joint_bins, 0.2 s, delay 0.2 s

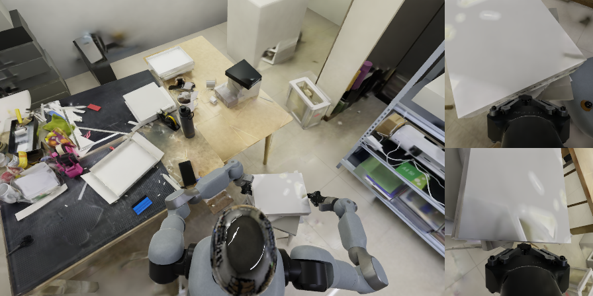R joints -63 37 12 67 -30 31 -31, 486 -445 -83, 55 38 -75, 78 8 62, 0. L joints 23 -80 34 -60 16 19 66, 462 -110 -82, -9 -42 -90, -95 32 -6, 0. Camera -92 35 1283, 55 4 -84, 6 -100 0

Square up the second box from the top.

129 128 127 127 128 128 128 0 129 128 128 127 128 129 127 0
